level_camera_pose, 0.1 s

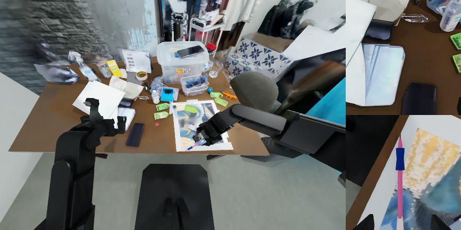R 146 520 153, -31 94 -15, -47 -1 89, 48. L -254 388 206, 1 64 77, 100 1 -1, 99. Base. Camera 591, 0 87 50, 100 0 0
R536630288469594485453499589048 L437597301501564577600501499099 B500500500

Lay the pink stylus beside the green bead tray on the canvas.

R534633286469594485453499588048
